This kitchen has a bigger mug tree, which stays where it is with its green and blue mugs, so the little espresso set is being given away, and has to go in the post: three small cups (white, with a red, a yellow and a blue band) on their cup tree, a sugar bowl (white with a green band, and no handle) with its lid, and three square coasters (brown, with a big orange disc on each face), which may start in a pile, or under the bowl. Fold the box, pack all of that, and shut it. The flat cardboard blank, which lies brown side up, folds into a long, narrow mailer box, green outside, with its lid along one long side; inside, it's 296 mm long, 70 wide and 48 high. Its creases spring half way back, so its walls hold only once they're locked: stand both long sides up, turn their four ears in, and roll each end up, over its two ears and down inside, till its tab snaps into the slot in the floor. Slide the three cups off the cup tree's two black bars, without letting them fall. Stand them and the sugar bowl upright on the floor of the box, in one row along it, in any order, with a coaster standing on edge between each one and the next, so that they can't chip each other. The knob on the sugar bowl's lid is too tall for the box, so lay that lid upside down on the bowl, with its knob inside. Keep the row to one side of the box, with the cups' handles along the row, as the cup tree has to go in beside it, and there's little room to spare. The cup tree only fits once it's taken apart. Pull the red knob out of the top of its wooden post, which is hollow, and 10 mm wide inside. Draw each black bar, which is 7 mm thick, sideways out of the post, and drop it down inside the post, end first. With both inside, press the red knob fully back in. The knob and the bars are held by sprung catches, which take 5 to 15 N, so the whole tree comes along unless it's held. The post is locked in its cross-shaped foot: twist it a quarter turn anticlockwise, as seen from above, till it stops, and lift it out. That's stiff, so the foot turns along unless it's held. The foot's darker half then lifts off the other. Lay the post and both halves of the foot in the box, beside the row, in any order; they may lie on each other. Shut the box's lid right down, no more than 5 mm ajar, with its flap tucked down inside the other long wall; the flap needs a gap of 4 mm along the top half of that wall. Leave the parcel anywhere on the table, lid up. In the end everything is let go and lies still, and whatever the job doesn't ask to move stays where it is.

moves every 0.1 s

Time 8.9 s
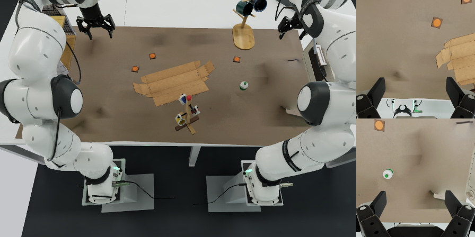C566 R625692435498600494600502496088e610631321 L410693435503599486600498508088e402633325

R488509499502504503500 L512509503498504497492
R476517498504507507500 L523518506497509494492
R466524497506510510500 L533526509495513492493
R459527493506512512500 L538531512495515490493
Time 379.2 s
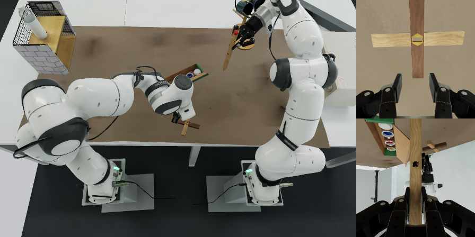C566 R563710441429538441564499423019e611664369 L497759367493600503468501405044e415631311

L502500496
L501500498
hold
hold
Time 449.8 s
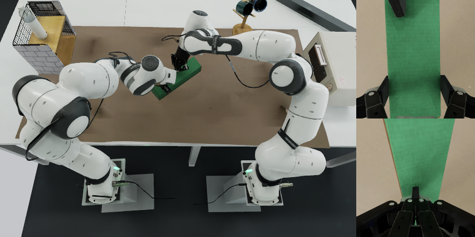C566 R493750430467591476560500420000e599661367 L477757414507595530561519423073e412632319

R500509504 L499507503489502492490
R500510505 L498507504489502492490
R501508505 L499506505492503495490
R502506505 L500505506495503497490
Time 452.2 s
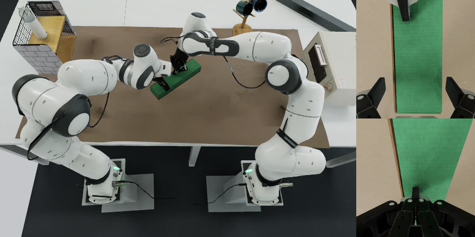C566 R492754432468591475562501422000e598664369 L475754415515598516562504422088e411632318

R502513499 L470451472
R502514499 L467457468
R502514499 L464461465
R502514499 L464464464
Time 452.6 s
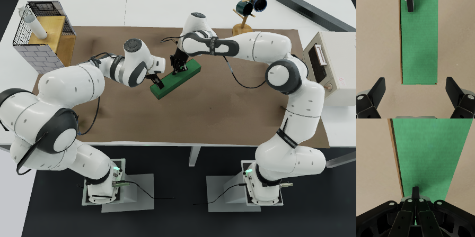C566 R492754432468591475562501422000e598664369 L468743410515598516562504422088e405630306

R502514499 L466467465
R502514499 L474475472
R502514499 L477479474
R502514499 L479483477
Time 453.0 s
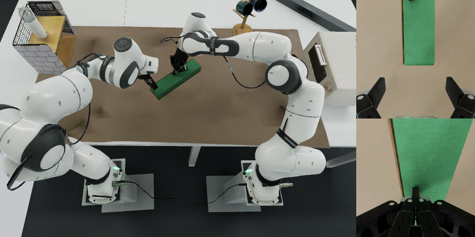C566 R492754432468591475562501422000e598664369 L462736405515597517562504422088e399630296

R502514499 L480485479
R502514499 L482485481
R502514499 L483487482
R502514499 L485488483
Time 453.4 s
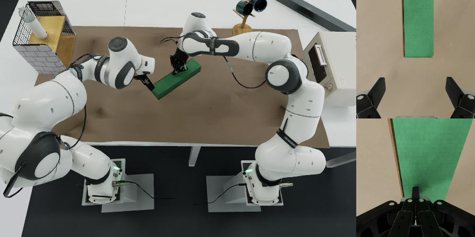C566 R492754432468591475562501422000e598664369 L458733402515598516562504422088e397631291

R502514499 L486489484
R502514499 L486490484
R502514499 L486490485
R502514499 L486491486
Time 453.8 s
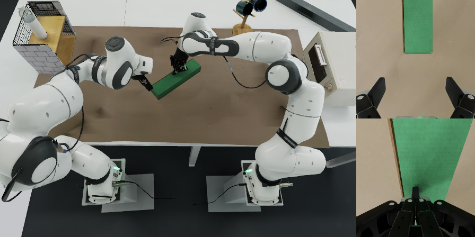C566 R492754432468591475562501422000e598664369 L457730401515598516562503422088e395631288

R502514499 L488493487
R502514499 L489495488
R502514499 L491497489
R502514499 L491497490
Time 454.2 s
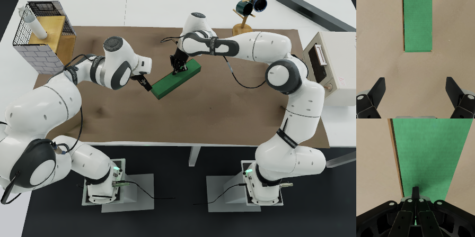C566 R492754432468591475562501422000e598664369 L456730400515597516562503422088e394632286

R502514499 L492497490
R502514499 L492497491
R502514499 L492496492
R502514499 L494495494
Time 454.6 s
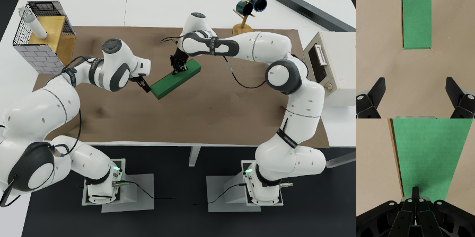C566 R492754432468591475562501422000e598664369 L455730398515597517562504422088e393632284

R502514499 L496495497
R502514499 L498497500
R502514499 L499499502
R502514499 L501501503
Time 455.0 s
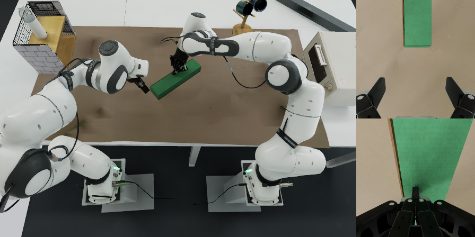C566 R492754432468591475562501422000e598664369 L453728397516597519563505422088e392633281

R502514499 L502502503
R502514499 L503502503
R502514499 L503502503
R502514499 L503502503
R502514499 L502502503
R502514499 L502502503
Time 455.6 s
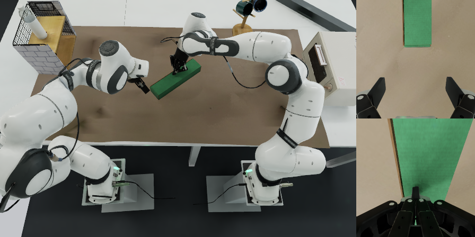C566 R492754432468591475562501422000e598664369 L453729397515597518563505422088e392633281

R502514499 L502501504
R502514499 L502499504
R502514499 L502498503
R502514499 L502498502
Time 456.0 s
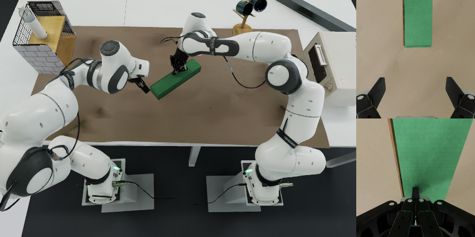C566 R492754432468591475562501422000e598664369 L454729397515597518563505423088e393633282

R502514499 L501498502
R502514499
R502514499
R502514499
R502514499
R501507499500500499500
R501500500
R502491501
R503481502
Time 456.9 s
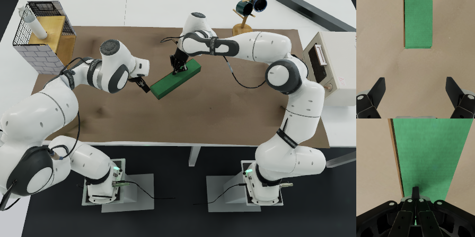C566 R492754433468591476562501422000e598664369 L454729398515597519563505423088e393633282

R513470505500500500514
R523460507500500500505
R541450509499500500517
R556443510499500499505
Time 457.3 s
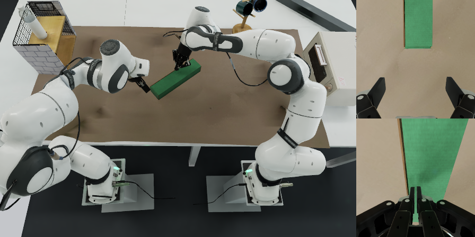C566 R495750437467591477562502421006e599663369 L454729398515597519563505423088e393633282

R566439510498500499522
R569439508498500499512
R567440506498499500523e520466471
R564442505498499500513e516469472
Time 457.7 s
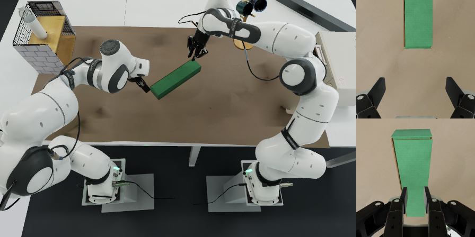C566 R518734445467592477562502421034e608657364 L454729398515597519563505423088e393633282

R543455498498499500511
R523469493
R506480487
R499487485
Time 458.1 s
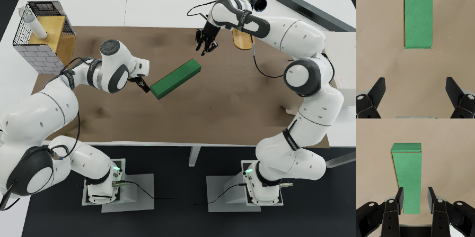C566 R526728447467592477562502422040e610654361 L454729398515597519563505423088e393633282

R499488485
R500488486
R502489488
R503491492
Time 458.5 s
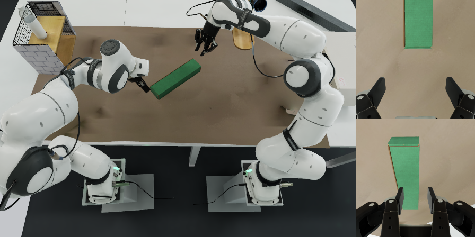C566 R525725445467591475562501422040e610653360 L454729398515597519563505423088e393633282

R504495495
R503500496
R502503498
R501504499
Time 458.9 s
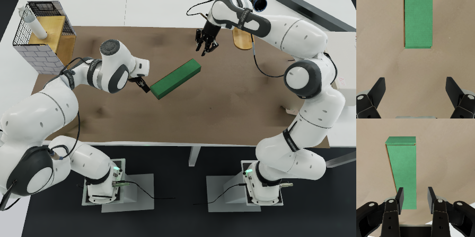C566 R526724443468591475562500422040e609651359 L454729398515597519563505423088e393633282

R500503501
R499501502
R498500502
R498500502
R498500502
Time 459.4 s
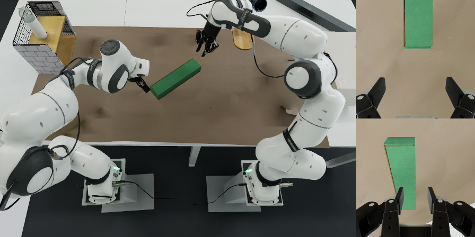C566 R526725443468591475563500422040e610651359 L454729398515597519563505423088e393633282

R498500502
hold
hold
hold
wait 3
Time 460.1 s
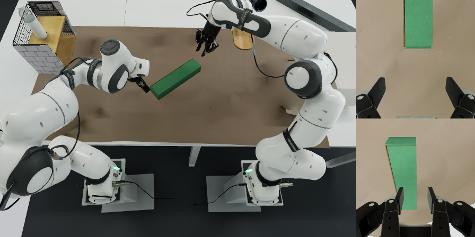C566 R526724444468591475562501422040e610651358 L454729398515597519563505423088e393633282

hold
hold
hold
hold
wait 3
